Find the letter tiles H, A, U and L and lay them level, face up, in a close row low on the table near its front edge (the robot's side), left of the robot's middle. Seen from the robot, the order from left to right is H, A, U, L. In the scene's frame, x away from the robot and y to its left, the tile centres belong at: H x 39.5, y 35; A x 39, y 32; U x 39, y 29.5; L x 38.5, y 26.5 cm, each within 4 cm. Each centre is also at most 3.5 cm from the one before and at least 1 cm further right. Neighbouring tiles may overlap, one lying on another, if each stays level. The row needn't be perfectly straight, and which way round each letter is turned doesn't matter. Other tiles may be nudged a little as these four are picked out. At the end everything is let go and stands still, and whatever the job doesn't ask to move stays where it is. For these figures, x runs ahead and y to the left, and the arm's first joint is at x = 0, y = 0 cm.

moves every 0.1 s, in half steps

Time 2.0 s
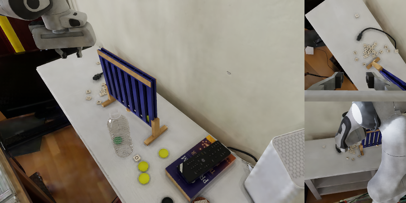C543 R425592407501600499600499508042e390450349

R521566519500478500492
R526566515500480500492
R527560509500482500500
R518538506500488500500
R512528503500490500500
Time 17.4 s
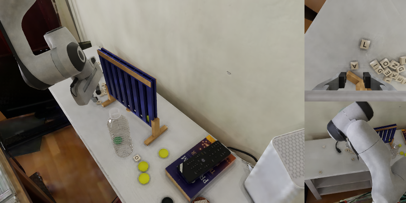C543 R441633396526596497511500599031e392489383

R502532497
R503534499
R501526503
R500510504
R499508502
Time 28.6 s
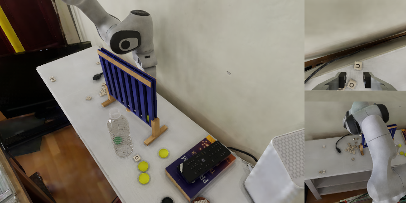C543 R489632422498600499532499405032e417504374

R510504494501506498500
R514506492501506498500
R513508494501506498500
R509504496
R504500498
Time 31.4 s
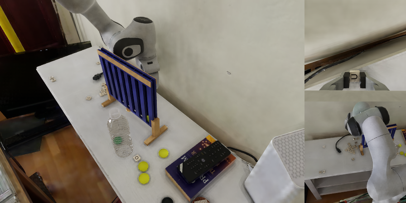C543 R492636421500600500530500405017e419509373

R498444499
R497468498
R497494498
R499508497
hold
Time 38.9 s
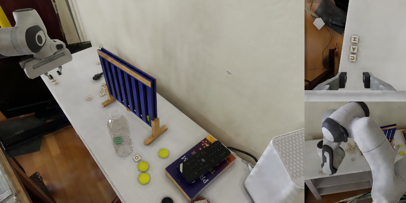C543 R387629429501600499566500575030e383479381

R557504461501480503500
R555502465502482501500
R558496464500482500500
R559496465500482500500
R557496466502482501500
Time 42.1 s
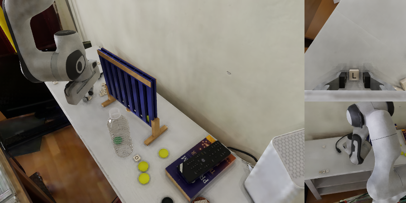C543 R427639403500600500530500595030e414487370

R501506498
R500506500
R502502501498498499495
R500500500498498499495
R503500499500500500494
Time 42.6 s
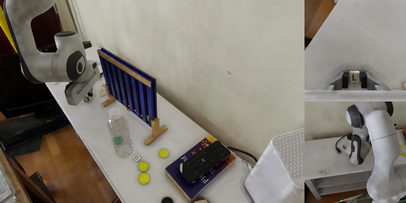C543 R427640403500600500529500596022e414488370

R501500498500500500494
R501500498500500500494
R500500500500500500494
R500500500500500500495
R500500500500500500495
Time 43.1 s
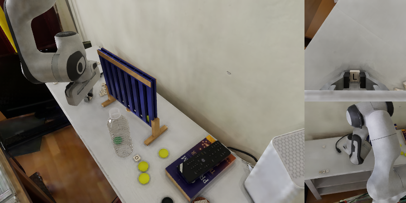C543 R428640403500600500529500596017e414487370

R500484500500500500507
R500468500
R498448499
R499442497
R498466496
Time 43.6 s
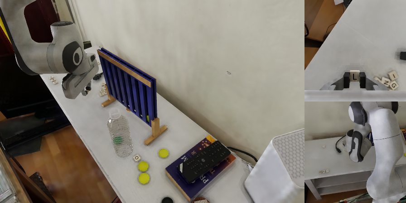C543 R428631404501600500529500596017e413480366

R498490496
R497506498
hold
hold
hold
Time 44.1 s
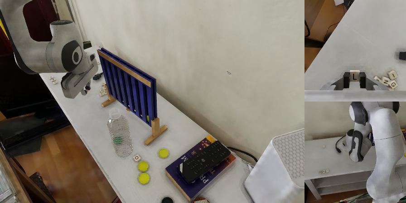C543 R427631403500600500529500596017e413479366

hold
R474498513500510500500
R449498528500520500500
R454496527498514499500
R458496524499512497500
R459496523501520498500
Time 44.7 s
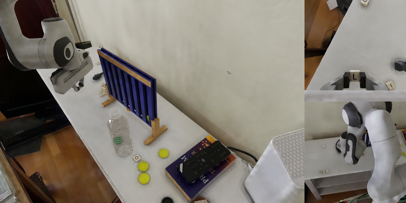C543 R417630409501600500542500591017e406479371

R438498531500522500500
R456498523498514499500
R464496523500514500500
R460496525500520500500
R436498535500522500500
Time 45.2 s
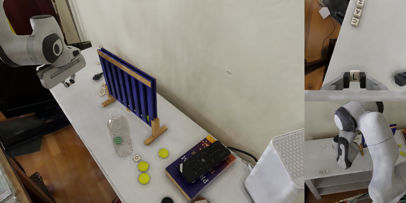C543 R404630416500600500557500582017e397479376

R453498526498514499500
R464500523500514500500
R465500524500520500500
R441502535500522500500
R454504524498512499500
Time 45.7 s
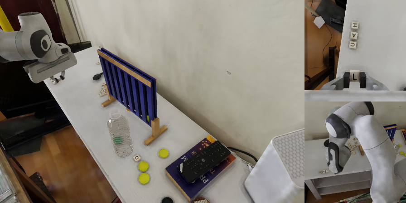C543 R390630424500600500569500573017e387479380

R472514516500508500500
R486522513502512501500
R474526517502512501500
R469520517500510500500
R484510512498506499500
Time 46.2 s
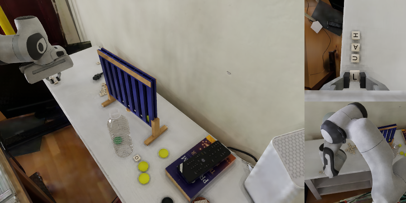C543 R384634428500600500575500567017e382484384

R500512504
R503516502
R499518502
R499516502
R499514502
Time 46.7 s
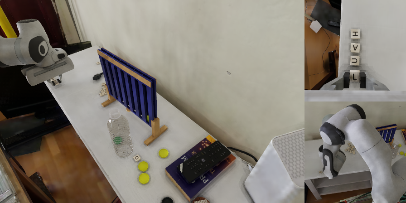C543 R384638428500600499575501566017e382487385

R499516502
R499512502
R501506503
hold
hold
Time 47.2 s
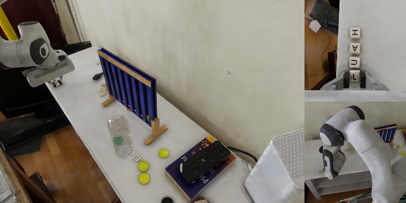C543 R384640428500600499575500566017e382488386

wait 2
R500500500501502498517
R500500500501502498517
R498486499500500500511
R499474497
R501440498499500502510
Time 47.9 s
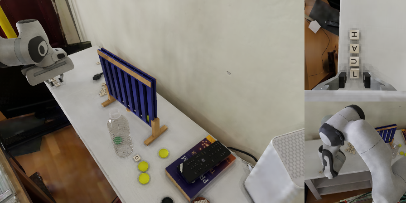C543 R384636428501600500576500565034e381485384

R499418497500500500512
R499398497500500500518
R499396495499500502512
R499412495499500502515
R502430497499498502507
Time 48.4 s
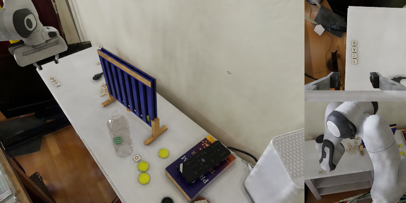C543 R384612429501600500576499565060e381466372

R498468496499498502505
R498494496
R499506497
hold
hold
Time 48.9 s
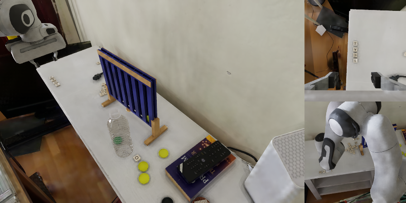C543 R384610428500600499575500566062e382463370

hold
hold
hold
hold
hold
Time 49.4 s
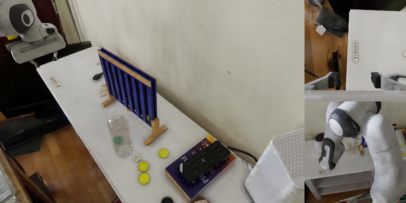C543 R384610428500600499575500566062e382463370

hold
hold
hold
hold
hold
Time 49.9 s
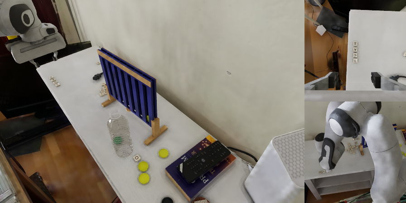C543 R384610428500600500575500566062e382463370

done
